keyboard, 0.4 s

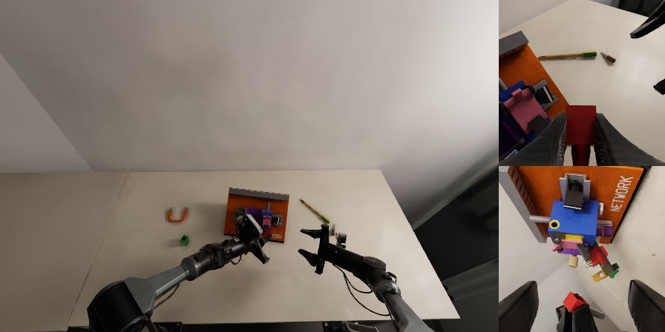R 208 742 319, -70 43 57, -8 74 -67, 70. L 76 731 335, 74 45 49, 56 -2 -83, 22. Camera 926, 2 74 67, 100 -2 0

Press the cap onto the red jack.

L> a24 f3 w51 k9 q24 j13 x22
